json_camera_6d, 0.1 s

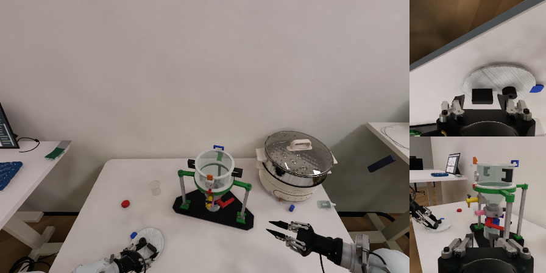R 216 295 629, -83 -11 55, 51 -56 65, 28. L -206 433 741, 38 15 91, -85 -33 41, 61. Camera 833, -1 -76 -65
{"right": {"position": [0.216, 0.295, 0.629], "rotation": [-0.234, -0.823, -0.517, 0.511, -0.557, 0.655], "gripper": 0.028}, "left": {"position": [-0.206, 0.433, 0.741], "rotation": [-0.363, 0.932, -0.003, -0.851, -0.331, 0.408], "gripper": 0.061}}

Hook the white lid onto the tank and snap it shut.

{"right": {"position": [0.216, 0.295, 0.629], "rotation": [-0.236, -0.823, -0.518, 0.511, -0.558, 0.654], "gripper": 0.029}, "left": {"position": [-0.206, 0.432, 0.745], "rotation": [-0.360, 0.933, -0.001, -0.854, -0.329, 0.403], "gripper": 0.062}}
